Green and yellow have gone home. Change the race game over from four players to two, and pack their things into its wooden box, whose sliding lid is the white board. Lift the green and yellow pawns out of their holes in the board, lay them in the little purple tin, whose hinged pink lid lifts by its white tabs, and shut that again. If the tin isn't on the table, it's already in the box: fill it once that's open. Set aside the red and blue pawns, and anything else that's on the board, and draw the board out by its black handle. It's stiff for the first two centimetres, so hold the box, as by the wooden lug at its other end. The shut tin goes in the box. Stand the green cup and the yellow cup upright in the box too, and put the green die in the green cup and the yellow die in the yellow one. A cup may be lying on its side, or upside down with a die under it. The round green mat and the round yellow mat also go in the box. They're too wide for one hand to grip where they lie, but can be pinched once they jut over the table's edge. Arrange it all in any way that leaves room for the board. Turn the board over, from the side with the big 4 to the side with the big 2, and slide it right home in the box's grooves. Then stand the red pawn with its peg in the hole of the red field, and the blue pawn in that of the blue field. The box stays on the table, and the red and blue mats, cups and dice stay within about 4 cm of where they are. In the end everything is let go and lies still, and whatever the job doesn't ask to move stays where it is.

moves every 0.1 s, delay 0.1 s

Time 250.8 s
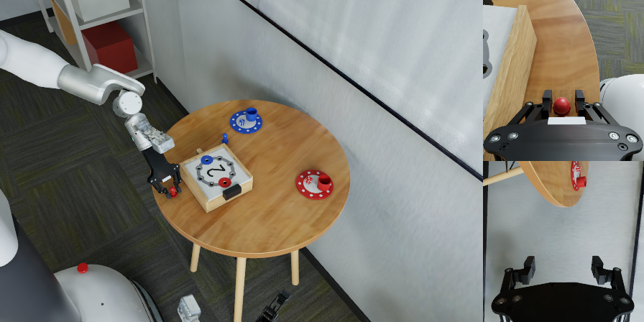C548 R524699331556539573472592473065e450609252 L460721417542576451576500565023e358642466

L500500502500500500478
L500499501500500500485
L501499501500500500485
L501500501500500500485
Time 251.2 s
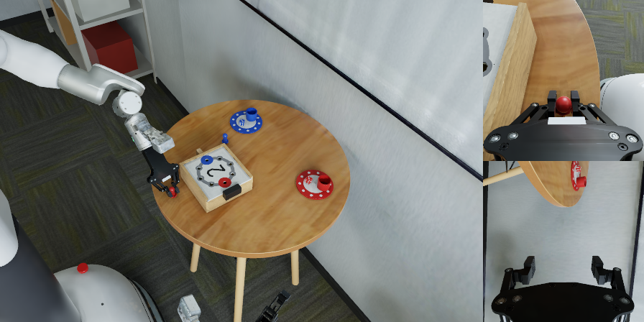C548 R524699331556539573472592473065e450609252 L460721417542576451576500565015e358642466

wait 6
L500489500
L500478500
L509461501500498499490
L517452501500496499490
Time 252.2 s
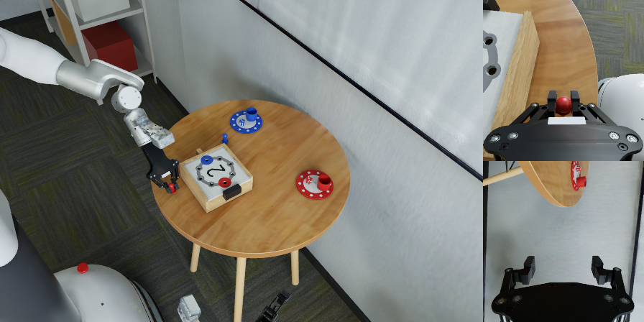C548 R524699331556539573472592473065e450609252 L460715418542577452575501566015e358640467

L527462501500495499490
L533476502501494499490
L532485502500494500490
L534490503500494499490
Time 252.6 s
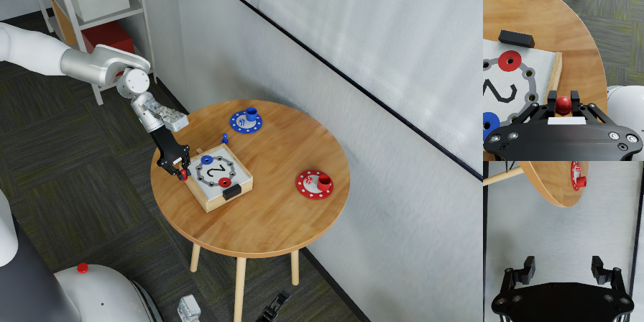C548 R524699331556539573472592473065e450609252 L470703418545577455570500572015e364638467

L536496504500493499490
L535499503500494500490
L522499503500496500490
L519499503500496500490
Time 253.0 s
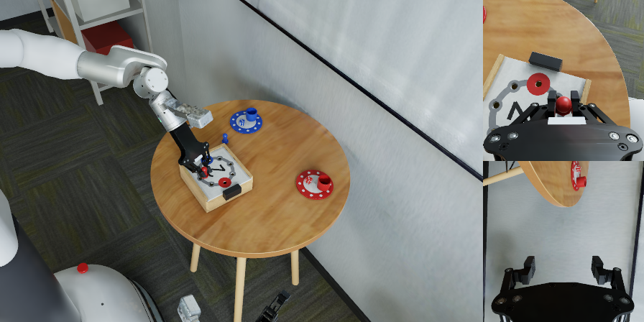C548 R524699331556539573472592473065e450609252 L484701419549577459564500577015e373639463

L520500503500496500490
L520498501500496499490
L516499502500496499490
L511500501
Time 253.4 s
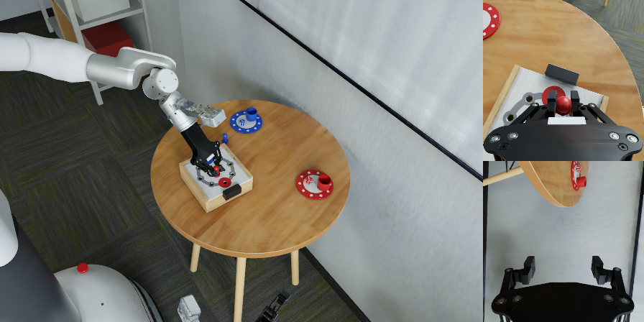C548 R524699331556539573472592473065e450609252 L491701420552577462559500580015e378639460

L508502501500498500490
L506504501
L504506500
L503507500500499500490
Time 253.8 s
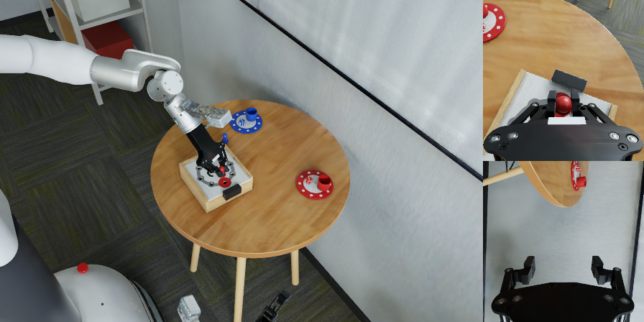C548 R524699331556539573472592473065e450609252 L494702420553577463557500582015e381639458

L503507500
L503508500500499500490
L501506500
L499504499
